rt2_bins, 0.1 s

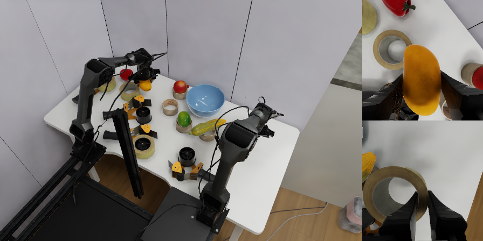R 373 -324 132, 23 8 -97, 12 -99 -6, 19. L 436 285 120, 18 22 -96, 77 -63 0, 62. Camera -435 -399 1144, 56 30 -77, 48 -88 1

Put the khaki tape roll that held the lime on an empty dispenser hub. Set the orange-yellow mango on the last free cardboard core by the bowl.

0 124 135 129 129 127 134 255 128 120 128 128 128 121 160
